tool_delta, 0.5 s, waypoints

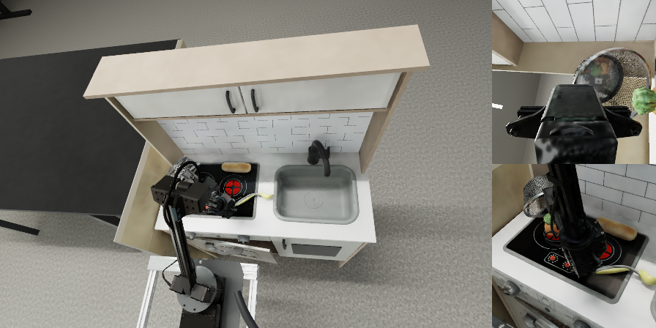R -300 648 329, -72 -25 65, -20 97 15, 4. Camera 766, -17 87 47, 98 19 0

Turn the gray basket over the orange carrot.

R500508498501498499496
